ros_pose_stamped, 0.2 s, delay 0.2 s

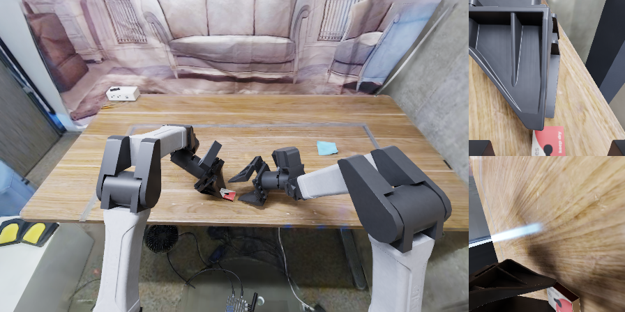R 387 33 45, 35 80 -48, -28 -40 -87, 73. L 399 85 16, -26 -80 -55, -95 30 1, 32. Camera -14 25 626, 69 2 -73, 2 -100 -1
right_pose: {position: {x: 0.3868, y: 0.0330, z: 0.0450}, orientation: {x: -0.834, y: 0.218, z: -0.078, w: 0.501}}
right_gripper: {position: 0.0735}
left_pose: {position: {x: 0.3991, y: 0.0851, z: 0.0164}, orientation: {x: 0.523, y: -0.708, z: 0.277, w: 0.386}}
left_gripper: {position: 0.0318}

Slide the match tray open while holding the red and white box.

right_pose: {position: {x: 0.3869, y: 0.0332, z: 0.0448}, orientation: {x: -0.834, y: 0.218, z: -0.079, w: 0.501}}
right_gripper: {position: 0.0740}
left_pose: {position: {x: 0.3970, y: 0.0685, z: 0.0155}, orientation: {x: 0.504, y: -0.723, z: 0.278, w: 0.382}}
left_gripper: {position: 0.0293}
